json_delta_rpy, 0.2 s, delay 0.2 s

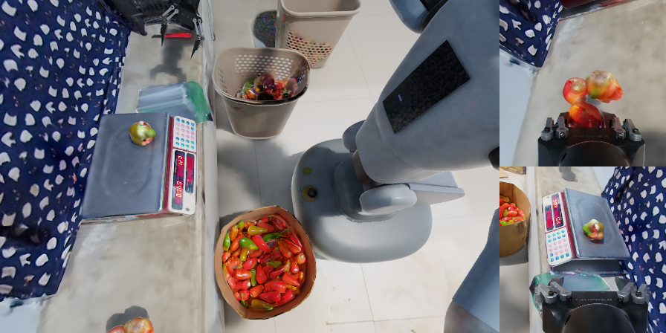R 582 -378 236, 45 54 -71, 89 -22 40, 87. L 704 406 114, 51 -30 -81, -86 -14 -49, 56. Camera 418 247 750, -4 -39 -92, -100 9 0

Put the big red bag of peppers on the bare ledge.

{"right": {"grip": 0.85}, "left": {"position": {"x": 0.1, "y": -0.1, "z": -22.3}, "grip": 0.24}}
